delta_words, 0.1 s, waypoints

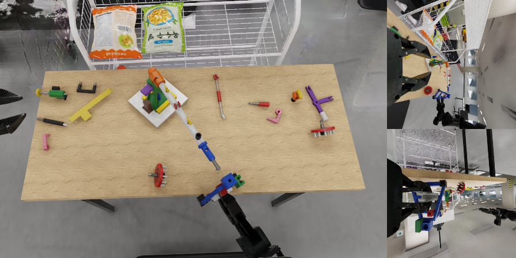R 75 778 135, -54 -5 84, 7 -100 -2, 22. L -401 604 305, 90 21 37, 38 1 -93, 44. Camera 846, 0 92 38, 100 0 0

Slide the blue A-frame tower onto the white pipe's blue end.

R left 6 down 2 away 11 tipaway 1 tipright 1 close 22 L right 0 tipaway 0 open 1
